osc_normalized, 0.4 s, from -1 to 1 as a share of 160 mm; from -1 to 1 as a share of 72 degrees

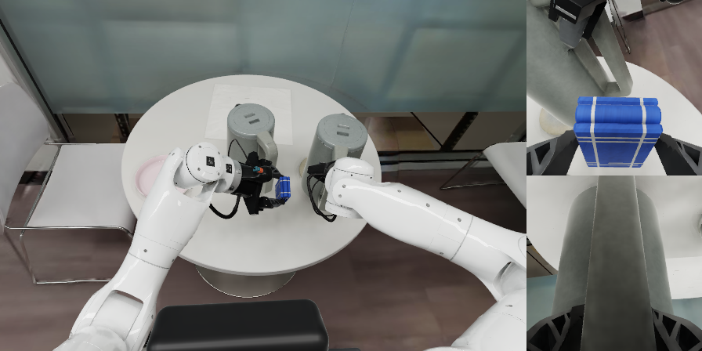R 543 -261 222, 71 -19 -67, 25 97 -1, 30. L 490 -117 200, 22 -77 -61, -94 0 -34, 51. Camera 7 4 870, 62 -9 -78, -6 -100 7

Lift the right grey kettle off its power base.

[-0.499, 0.044, -0.093, 0.001, -0.004, 0.037, 1.00, 0.002, 0.001, 0.000, 0.000, 0.000, 0.000, 0.71]
